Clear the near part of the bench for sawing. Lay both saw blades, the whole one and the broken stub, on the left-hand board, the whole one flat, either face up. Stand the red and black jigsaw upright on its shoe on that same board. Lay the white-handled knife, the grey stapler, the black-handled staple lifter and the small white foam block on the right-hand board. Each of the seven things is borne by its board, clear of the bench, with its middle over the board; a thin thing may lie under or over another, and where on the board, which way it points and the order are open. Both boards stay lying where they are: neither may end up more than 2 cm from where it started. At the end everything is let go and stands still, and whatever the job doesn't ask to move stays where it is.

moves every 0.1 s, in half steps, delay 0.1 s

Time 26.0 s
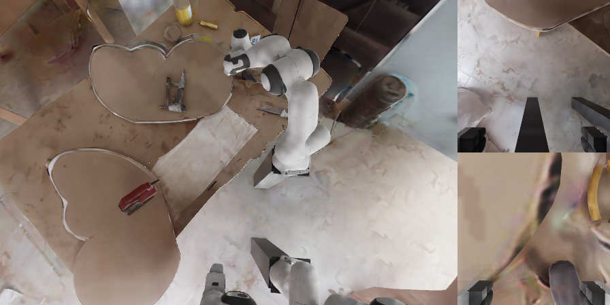C575 R516803458501600500574499567070e555681373 L485750177501600501508499600078e600663167

R575508495499478502500e531488499
R565506496501482503500e527490497
R555506493501486503500e523490497
R542504492499488502500e518492497
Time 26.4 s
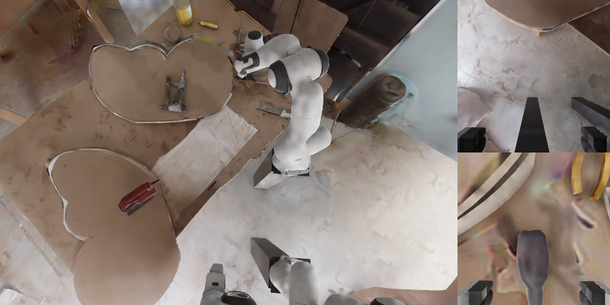C575 R533805457500600500564500577070e561678373 L485750177501600501508499600078e600663167

R529502494500490500500e513494498
R515500497502494501500e508496498
R504498498e504498498
hold
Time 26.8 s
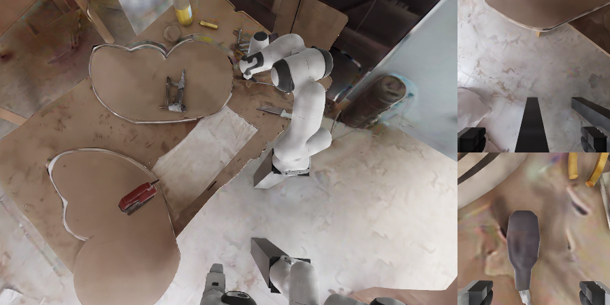C575 R538805456500600500559500580070e564677373 L485750177501600501508499600078e600663167

hold
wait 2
R486506504505498508500
R474512508512496514500
R469518510516496516500
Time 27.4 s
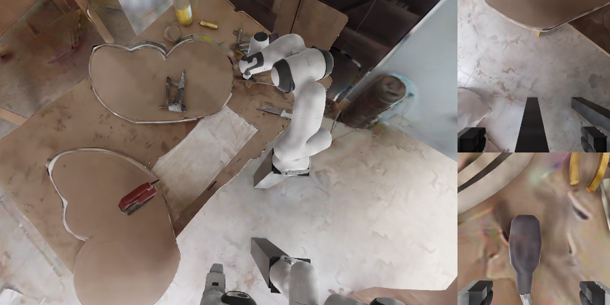C575 R536805457496600503558500581070e564678373 L485750177501600501508499600078e600663167

R470518508514498515500
R471532511514498515500
R473550510516496516500
R485556505508498510500
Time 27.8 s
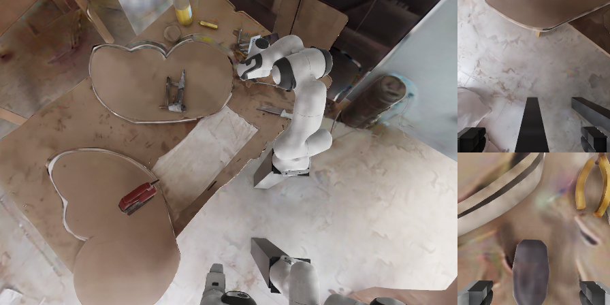C575 R530810459485598513557498582070e565680376 L485750177501600501508499600078e600663167

R496542502
R497520505
R498520503
R500520500
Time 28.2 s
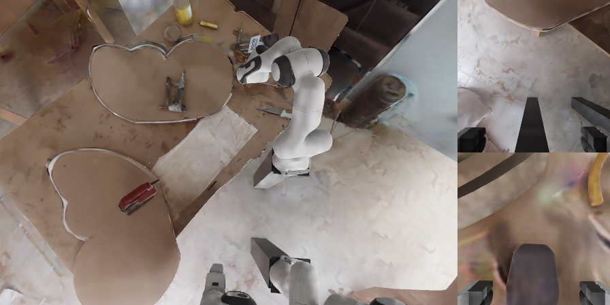C575 R529818459482597515557498582070e566686382 L485750177501600501508499600078e600663167

R500512504
R498504503502498501460
R499502502500498500460
R500504500500500500460
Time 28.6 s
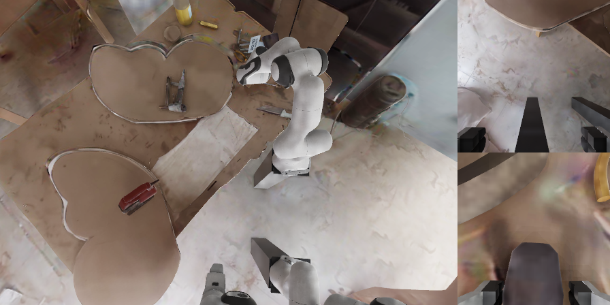C575 R529820459482597515556497583049e566687383 L485750177501600501508499600078e600663167

R500502500500500500460
R500502500500500500460
R500502500500500500460
R500492500
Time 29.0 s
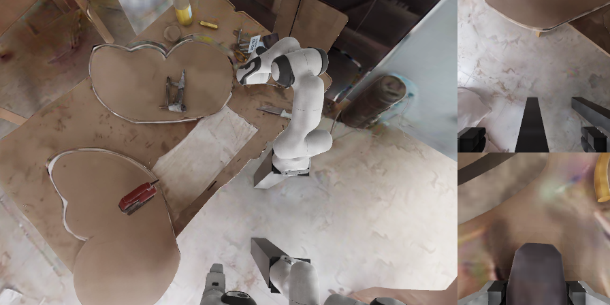C575 R529820459481597515556498583046e566687382 L485750177501600501508499600078e600663167

R500482500
R500442500
R498404499
R495390497
R492400493
